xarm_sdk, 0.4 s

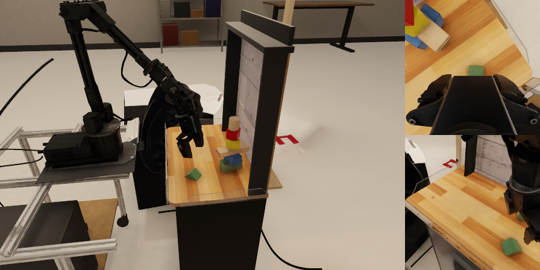R 240 -99 89, 23 -17 -96, -61 -79 0, 51. Camera 165 -673 466, 15 85 -50, 99 -17 0
arm.set_servo_cartesian([239.9, -99.2, 89.4, -179.8, -16.7, -37.8])
arm.set_gripper_position(833)

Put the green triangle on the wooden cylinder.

arm.set_servo_cartesian([230.7, -99.6, 66.5, -180.1, -15.8, -38.4])
arm.set_gripper_position(846)
